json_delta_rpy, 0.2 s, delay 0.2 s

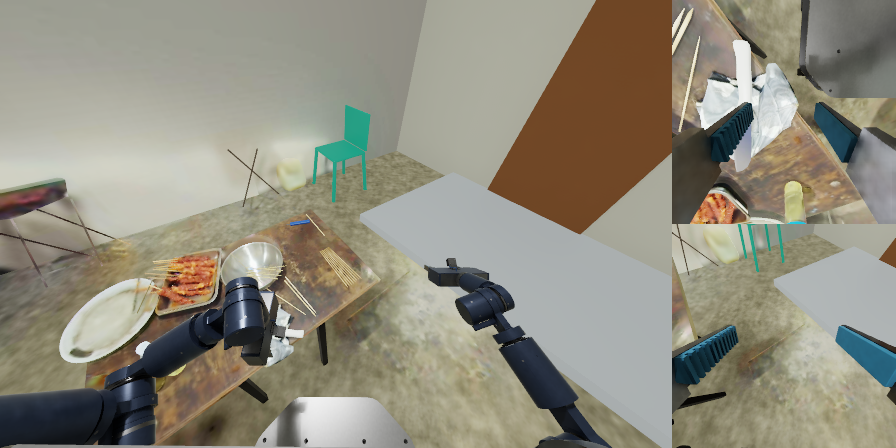R 647 -398 136, 76 2 -65, 2 -100 -1, 92. L 378 193 123, 0 0 -100, -100 0 0, 58. Base. Head 0 43. Camera 151 1 826, 73 0 -68, 1 -100 0

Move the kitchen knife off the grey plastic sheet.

{"left": {"grip": 0.61}, "base": {"forward": 10.1, "left": 2.4, "turn_left": -1.0}}
